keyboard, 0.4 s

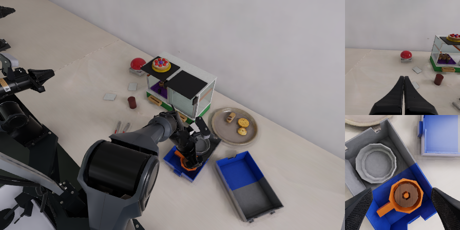R 72 618 323, 37 92 8, 33 -5 -94, 95. L -459 456 566, 60 23 77, 79 1 -62, 0. Camera 698, 0 78 63, 100 0 0

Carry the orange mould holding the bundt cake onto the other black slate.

R> a3 r3 s6 i4 e8 l4 x1
